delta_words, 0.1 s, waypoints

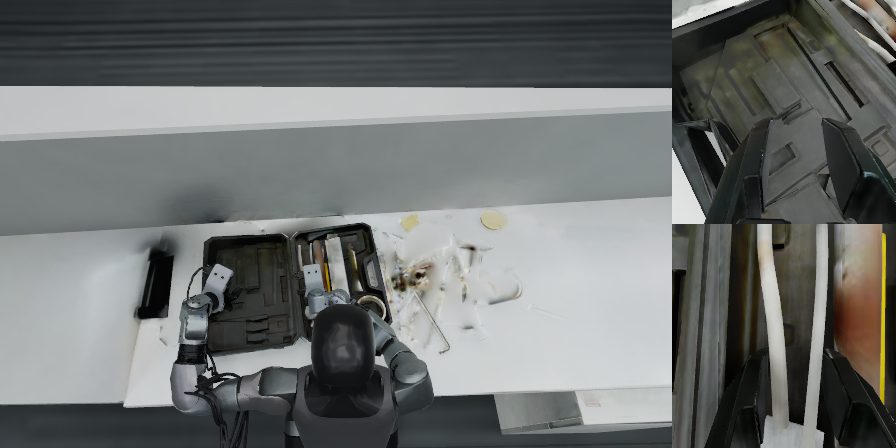R -55 1121 431, -18 83 53, 98 10 17, 30. L -256 998 392, 34 69 64, 89 -1 -46, 31. Camera 1144, 2 86 51, 100 -2 0

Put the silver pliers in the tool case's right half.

R right 4 down 10 near 1 cw 1 tipright 1 close 30 L right 1 tipaway 0 close 1
